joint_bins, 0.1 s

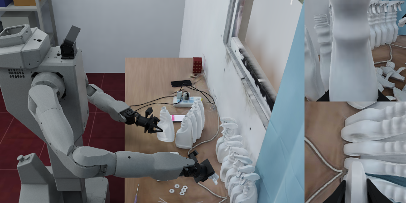R joints -77 -58 91 70 -13 17 34, 785 -365 172, 57 50 -65, 72 8 69, 27. L joints 8 31 -43 -114 28 11 -25, 561 2 142, 92 -40 -5, -40 -92 -3, 36. Torso joints -370. Base. Camera 540 -1579 1404, -2 83 -56, 100 2 0

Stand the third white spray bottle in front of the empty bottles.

131 129 129 124 131 130 124 58 127 132 132 128 130 128 128 86 128 128 128 128
